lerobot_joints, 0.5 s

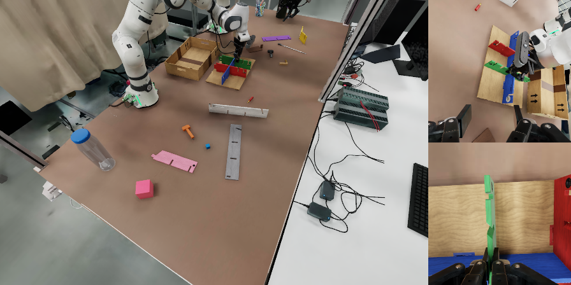R joints 59 40 -1 -94 2 134 54, 359 64 67, 0 1 -100, 7 -100 -1, 7. L joints 14 25 -26 -91 -29 92 62, 545 289 304, -42 -57 -71, -77 -19 61, 60. Camera 852 -1152 858, -30 50 -81, 88 48 -2
{"right_j1.pos": 59.2, "right_j2.pos": 39.7, "right_j3.pos": -1.5, "right_j4.pos": -93.6, "right_j5.pos": 1.5, "right_j6.pos": 134.0, "right_j7.pos": 53.9, "right_grip.pos": 8, "left_j1.pos": 14.1, "left_j2.pos": 25.4, "left_j3.pos": -26.5, "left_j4.pos": -91.1, "left_j5.pos": -29.4, "left_j6.pos": 92.5, "left_j7.pos": 61.9, "left_grip.pos": 67}

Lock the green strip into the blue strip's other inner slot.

{"right_j1.pos": 59.5, "right_j2.pos": 39.8, "right_j3.pos": -1.5, "right_j4.pos": -93.1, "right_j5.pos": 1.2, "right_j6.pos": 133.4, "right_j7.pos": 53.6, "right_grip.pos": 0, "left_j1.pos": 14.1, "left_j2.pos": 25.4, "left_j3.pos": -26.5, "left_j4.pos": -91.1, "left_j5.pos": -29.4, "left_j6.pos": 92.5, "left_j7.pos": 61.9, "left_grip.pos": 67}
